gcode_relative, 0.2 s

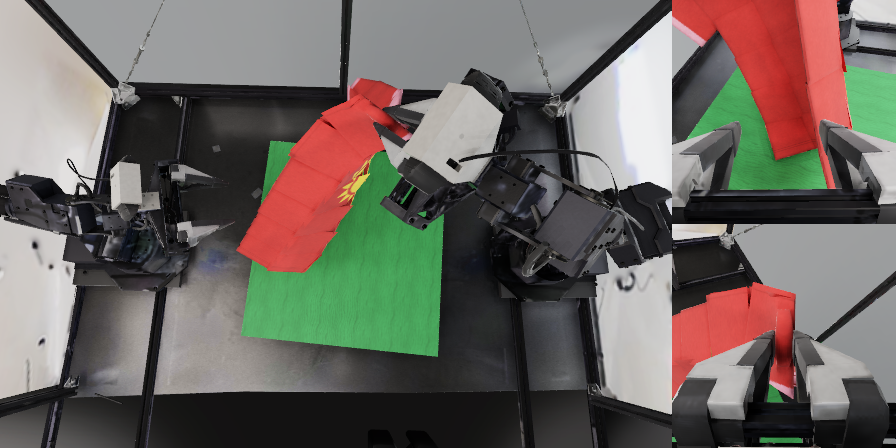R 61 -39 568, 64 62 -46, 77 -52 38, 12. L 35 203 317, 21 -91 -34, -97 -23 0, 60. Camera -148 14 962, 23 0 -97, 3 -100 1

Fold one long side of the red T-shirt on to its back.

T1 G91 G1 X12.1 Y-9.0 Z27.5 A4.9 B-3.0 C-1.0 S0.0
